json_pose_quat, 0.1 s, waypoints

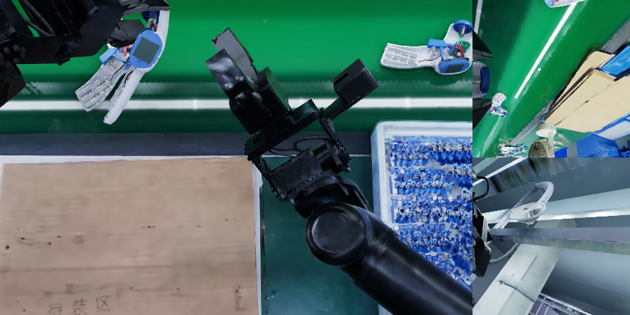R 510 12 233, 61 59 53, 67 -4 -74, 106. L 556 89 203, 42 -62 -66, 32 -58 75, 44. Camera 145 -5 841, 33 -2 -94, -1 -100 1
{"right": {"position": [0.510, 0.012, 0.233], "rotation": [0.690, -0.482, 0.072, -0.535], "gripper": 0.106}, "left": {"position": [0.556, 0.089, 0.203], "rotation": [0.389, 0.880, 0.240, 0.131], "gripper": 0.044}}

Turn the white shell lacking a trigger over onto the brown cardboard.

{"right": {"position": [0.507, 0.003, 0.231], "rotation": [0.687, -0.488, 0.072, -0.534]}, "left": {"position": [0.523, 0.098, 0.178], "rotation": [0.336, 0.903, 0.209, 0.166], "gripper": 0.022}}
